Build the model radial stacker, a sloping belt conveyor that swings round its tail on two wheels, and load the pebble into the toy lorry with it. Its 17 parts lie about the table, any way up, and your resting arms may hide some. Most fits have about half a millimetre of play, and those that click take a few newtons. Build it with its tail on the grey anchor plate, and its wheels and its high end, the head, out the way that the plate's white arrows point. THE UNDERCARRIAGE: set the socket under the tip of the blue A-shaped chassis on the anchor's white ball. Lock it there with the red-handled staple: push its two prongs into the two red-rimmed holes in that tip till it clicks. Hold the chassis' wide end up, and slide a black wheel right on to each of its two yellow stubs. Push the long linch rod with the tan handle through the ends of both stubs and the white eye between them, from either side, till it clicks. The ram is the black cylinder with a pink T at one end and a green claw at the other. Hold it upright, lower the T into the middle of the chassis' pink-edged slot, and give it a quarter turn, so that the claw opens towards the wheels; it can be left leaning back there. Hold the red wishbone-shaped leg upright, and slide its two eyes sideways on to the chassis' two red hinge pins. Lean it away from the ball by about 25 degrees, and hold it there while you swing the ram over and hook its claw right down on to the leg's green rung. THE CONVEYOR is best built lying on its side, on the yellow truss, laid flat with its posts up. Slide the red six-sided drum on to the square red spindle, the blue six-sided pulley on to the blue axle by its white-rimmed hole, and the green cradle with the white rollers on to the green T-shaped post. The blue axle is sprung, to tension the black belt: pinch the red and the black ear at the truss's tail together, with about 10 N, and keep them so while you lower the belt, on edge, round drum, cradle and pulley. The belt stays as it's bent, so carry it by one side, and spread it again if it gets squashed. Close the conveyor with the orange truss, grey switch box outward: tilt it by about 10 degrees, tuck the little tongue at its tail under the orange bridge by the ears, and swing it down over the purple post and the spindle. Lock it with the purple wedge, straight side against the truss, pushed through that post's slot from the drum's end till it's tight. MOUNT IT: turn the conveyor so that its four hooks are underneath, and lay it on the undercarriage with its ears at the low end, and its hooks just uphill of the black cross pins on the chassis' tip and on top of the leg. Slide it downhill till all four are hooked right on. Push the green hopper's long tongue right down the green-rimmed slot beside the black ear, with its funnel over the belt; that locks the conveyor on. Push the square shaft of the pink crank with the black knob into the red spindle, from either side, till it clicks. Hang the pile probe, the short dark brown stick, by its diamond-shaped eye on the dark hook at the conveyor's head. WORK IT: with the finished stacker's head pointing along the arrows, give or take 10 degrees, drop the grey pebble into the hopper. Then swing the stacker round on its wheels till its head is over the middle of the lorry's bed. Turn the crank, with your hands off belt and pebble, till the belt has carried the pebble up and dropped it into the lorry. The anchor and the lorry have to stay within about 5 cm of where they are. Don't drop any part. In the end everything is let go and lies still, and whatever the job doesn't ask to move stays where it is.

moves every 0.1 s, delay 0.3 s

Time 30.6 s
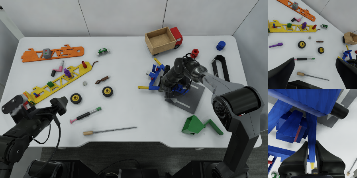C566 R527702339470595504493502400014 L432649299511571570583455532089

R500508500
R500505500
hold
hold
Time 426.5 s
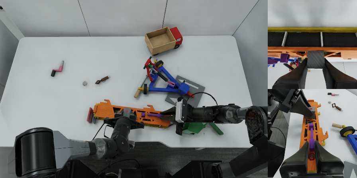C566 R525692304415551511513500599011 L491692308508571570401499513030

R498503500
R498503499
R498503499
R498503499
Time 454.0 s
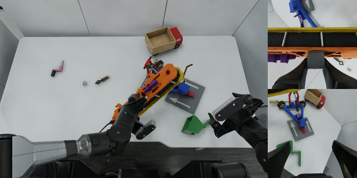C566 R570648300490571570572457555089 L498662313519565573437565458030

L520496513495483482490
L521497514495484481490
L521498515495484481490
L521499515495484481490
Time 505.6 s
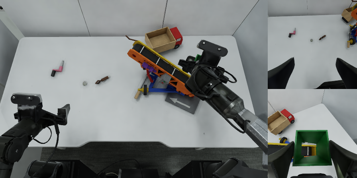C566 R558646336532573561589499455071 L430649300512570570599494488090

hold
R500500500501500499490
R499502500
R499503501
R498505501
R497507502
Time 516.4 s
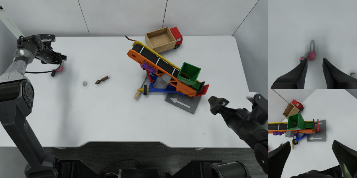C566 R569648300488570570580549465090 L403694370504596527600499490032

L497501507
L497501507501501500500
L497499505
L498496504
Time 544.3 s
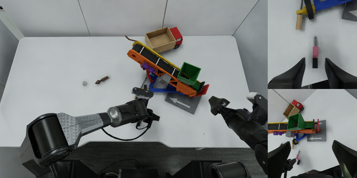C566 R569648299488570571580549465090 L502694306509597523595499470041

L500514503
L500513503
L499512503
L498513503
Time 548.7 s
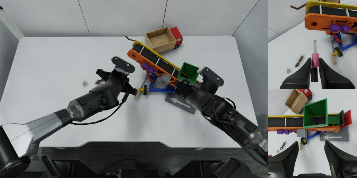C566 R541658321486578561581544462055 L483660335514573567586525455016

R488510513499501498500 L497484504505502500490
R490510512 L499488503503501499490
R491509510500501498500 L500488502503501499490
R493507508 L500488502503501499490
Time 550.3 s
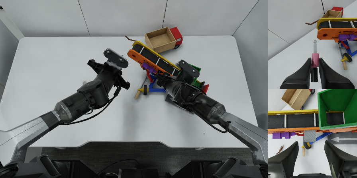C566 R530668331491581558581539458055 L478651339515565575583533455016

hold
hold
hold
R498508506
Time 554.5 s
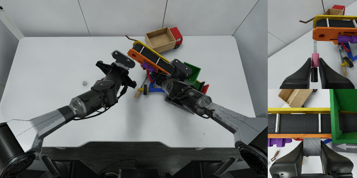C566 R528678339492580559583538460030 L483659343513564576584533457016

L508510500
L507509500
L505506499
L504504499
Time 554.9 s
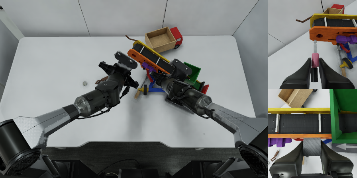C566 R528678339492580559583538460030 L485661344513564575584533457016

L503503498
L503503498
L503504498
L503503498
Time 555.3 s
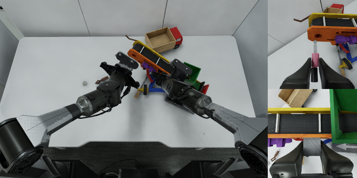C566 R528678339492580559583538459030 L486663344514564575584532457016

L502503498
L501502499
hold
hold
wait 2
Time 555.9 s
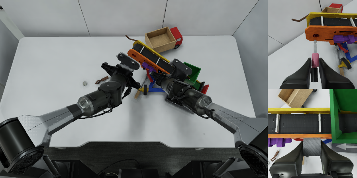C566 R528678339492580559583538459030 L487663344514565575584533456016

L502500502500500499490
L504500504499500498490
L504500504
L503500504
L501500502
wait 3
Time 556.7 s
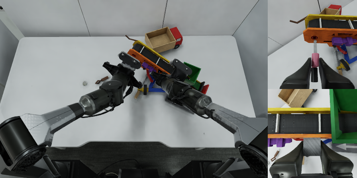C566 R528678339492580559583538459030 L488663345515565575584531456016

L499501501
L497500502
L497500502
L498500501
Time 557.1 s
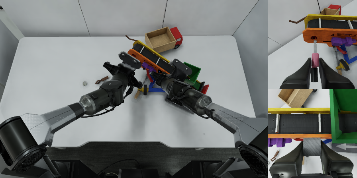C566 R528678339492580559583538459030 L489663345515565574584531455016

hold
hold
hold
L499500500499499499490
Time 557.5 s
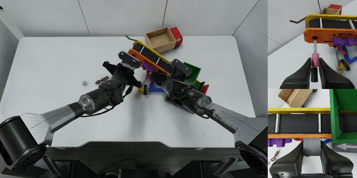C566 R528678339492580559583538459030 L488664345515565574584531455016

hold
L501500502
L502499505
L503499507
L503500508
L503501505
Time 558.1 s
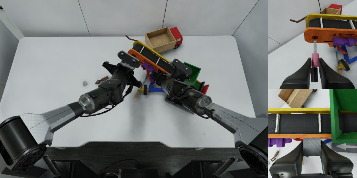C566 R528678339492580559583538459030 L488664345515566574585530456016

L503501506
L503500507
L503500505
L502500503
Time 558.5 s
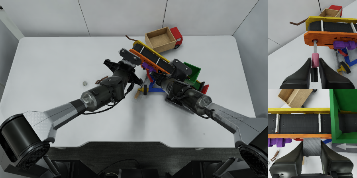C566 R528678339492580559583538459030 L489663348515566574585530456016

hold
hold
hold
L503499506
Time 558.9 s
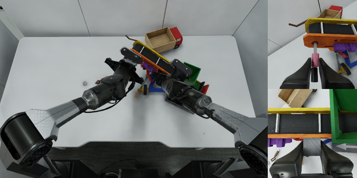C566 R528678339492580559583538459030 L490664349515566574584530456016

L505499511
L504499509
L504499509
L504499509
L505499510
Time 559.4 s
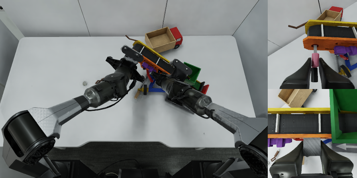C566 R528678339492580559583538459030 L491664351515566574585529456016

L503499507
L503499506
L503499506
L504499508
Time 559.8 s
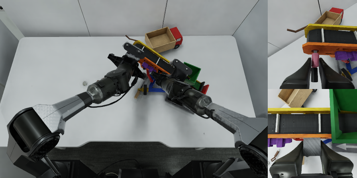C566 R528678339492580559583538459030 L492664354515566574585529456016

L504499508
L502500506
L501501504
L500501503
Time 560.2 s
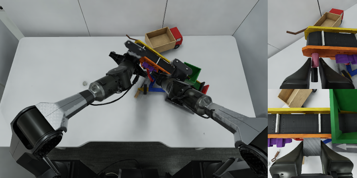C566 R529677339492580559582539458030 L494663356515566574584530455016

L500501503
L500501503
L500501503
L500501503
L500501503
L500501503
L500501503
L500501503
L500501503
L500501503
L500501501
L499501499
L499501500500499499520
L499501500500499499520
L499501500500500499516
hold
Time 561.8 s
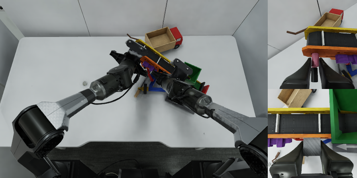C566 R529677339492580559582539458030 L494663356515566573584530455017

hold
hold
hold
hold
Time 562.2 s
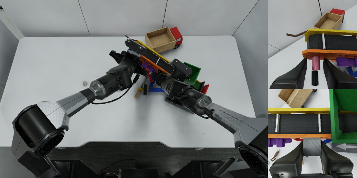C566 R528678339492580559583538459030 L494663357515566573585529456034

hold
hold
hold
hold
hold
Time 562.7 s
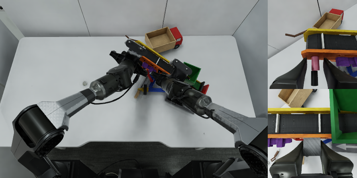C566 R528678339492580559583538459030 L494664357516566573584529455034

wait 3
L497490489
L496482479
L487478473498501504500
L482480470495503507500
L470494481490503512500
L462506493487502513500
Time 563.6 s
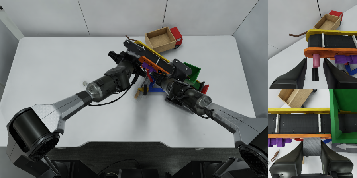C566 R528678339492580559583538459030 L493660354517565574585529455034

L462513501487501513500
L462516507486500511500
L464516510486501509500
L464519512485501508500
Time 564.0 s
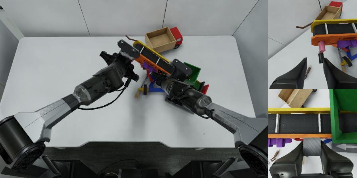C566 R528678339492580559583538459030 L484657348511573567579534450034

L466527512483502507500
L468532511482503506500
L472532510482504505500
L476536508482505503500
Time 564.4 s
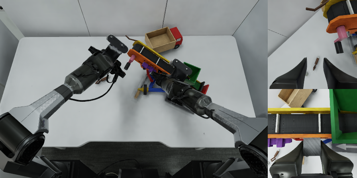C566 R528678339492580559583538459030 L471660352504582556576534445034

L479538507481507502500
L483536506483506500500
L488539503483508499500
L493540500483509498500
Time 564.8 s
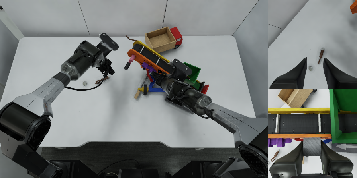C566 R528678339492580559583538459030 L461670356501591541572528436034

L496538499484508497500
L501533497486508497500
L504527496489506497500
L506522496491505498500
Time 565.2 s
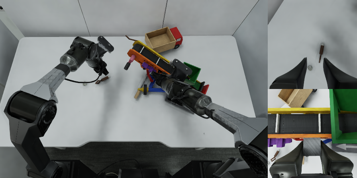C566 R528678339492580559583538459030 L456682358504597524567515427034

L505519496493505498500
L504516496494504498500
L503514496494503498500
L503513497494503498500
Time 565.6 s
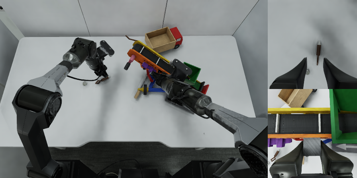C566 R528678339492580559583538459030 L457690357507599514562506422034

L503512497494503498500
L503512497494503498500
L503510497495502499500
L503508497496501499500
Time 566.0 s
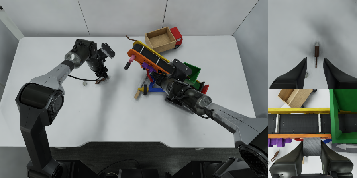C566 R528678339492580559583538459030 L457693357509599510560503420034

L502505498
L502504498
L502503498
L502503498
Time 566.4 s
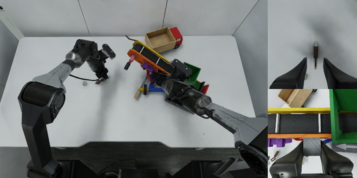C566 R528678339492580559583538459030 L457695357509599507558500419034

L502503498
L501502499
hold
hold
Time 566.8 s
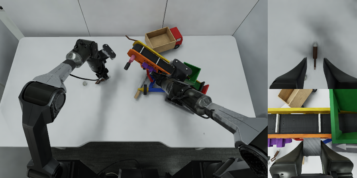C566 R528678339492580559583538459030 L458696356510599505558499419034

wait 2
L501510500502500501500
L502518501503501501500
L502519500
L501520501
L502518501
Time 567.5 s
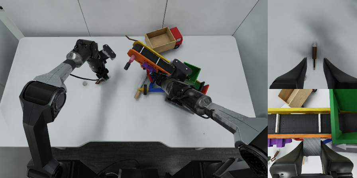C566 R528678339492580559583538459030 L458697356510599505558498419034

L502517501
L502515500
L502513499
L502512499
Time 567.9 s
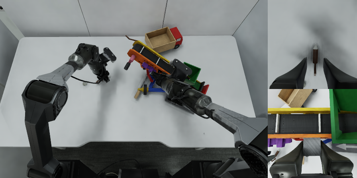C566 R528678339492580559583538459030 L458703357510599506559499419034

L502512500
L503511500
L502510499
L503509499
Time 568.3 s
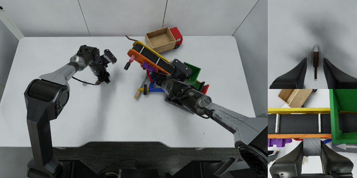C566 R528678339492580559583538459030 L458706357510599506559499419034

L502507499501501501487
L502505499501501501487
L502504498501501501492
L502503498
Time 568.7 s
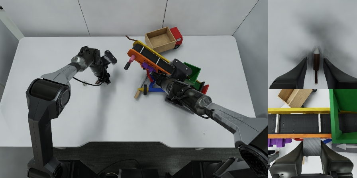C566 R528678339492580559583538459030 L458708357510599506559499419032

L502503498
L501502499
L500501500501501501478
L500500500500500501478
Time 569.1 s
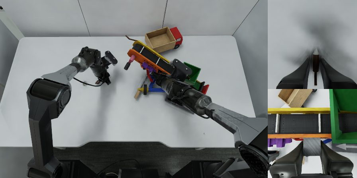C566 R528678339492580559583538459030 L458709357510599506558499419022

L500499500500500500489
L500500500500499500489
L500500500500499500489
hold
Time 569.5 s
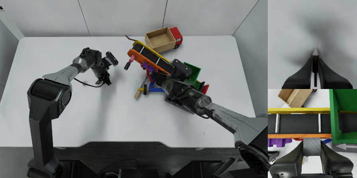C566 R528678339492580559583538459030 L459709357509599506557500418012

hold
hold
hold
L500486500
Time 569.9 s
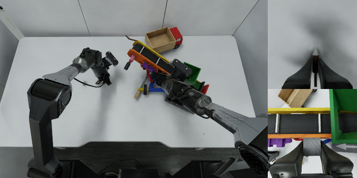C566 R528678339492580559583538459030 L459709357509599506558500419012

L500473500
L501464497500495498490
L503459496501490496490
L504461495502484493490
L505466493502480492490
L505471490501477490490
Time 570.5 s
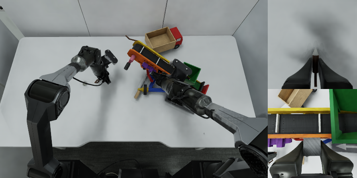C566 R528678339492580559583538459030 L458704356509599507560500420012

L504473491501476490490
L504473493501476489490
L504473496502476489490
L505473497502477488490
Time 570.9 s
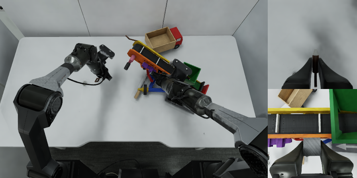C566 R528678339492580559583538459030 L460694353514598511575497434012

L503474498502476488490
L502474499502476488490
L502474500502476488490
L502475501501476487490
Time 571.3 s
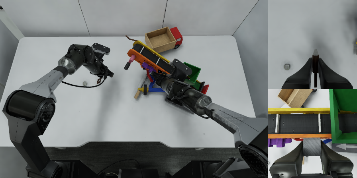C566 R528678339492580559583538459030 L461687350520597516588489454012

L502475501501476487490
L502476502501477487490
L502476502501477487490
L501476502500477486490
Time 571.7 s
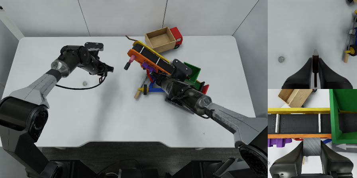C566 R528678339492580559583538459030 L462681349526594523595479478012

L501476503500477486490
L501476503500477485490
L501476504500477485490
L501477505499478485490
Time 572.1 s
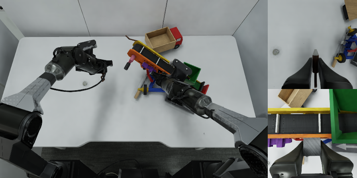C566 R528678339492580559583538459030 L464675348531591529595468502012

L501477505499478485490
L501477505499478485490
L501477505499478485490
L501483505500485489490
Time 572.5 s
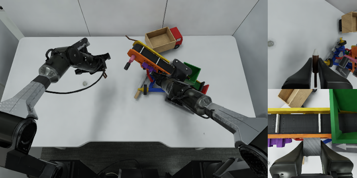C566 R528678339492580559583538459030 L465669348535587535586455525012

L500488504500492493490
L499493503501497497490
L498494502
L498494502
